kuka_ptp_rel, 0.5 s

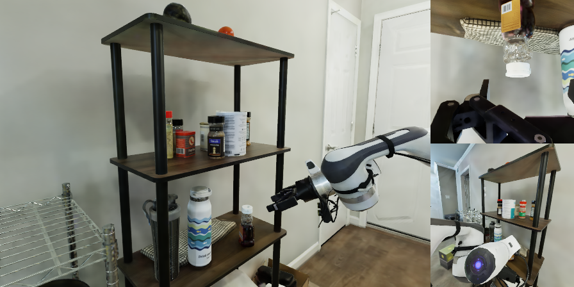R joints 83 -64 -108 -142 -9 191 -72, 605 -115 170, 76 40 -50, -47 88 0, 88. Camera 111 557 514, 75 -64 -16, -65 -76 0

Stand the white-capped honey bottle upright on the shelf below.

PTP_REL {A1 -0.23, A2 0.21, A3 0.17, A4 -0.12, A5 -0.26, A6 -0.14, A7 -0.22}
GRIP(87.7)
